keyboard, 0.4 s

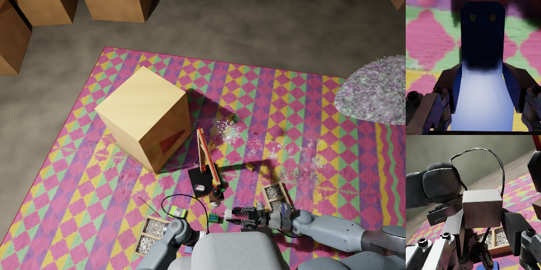R 81 1117 223, -100 2 9, 9 42 90, 38. L -25 1363 127, 32 94 -11, -15 -6 -99, 42. Camera 1476, -2 88 48, 100 2 0

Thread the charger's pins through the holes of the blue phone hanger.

R> r1 x38 L> d11 r45 w17 k6 q4 l15 x42
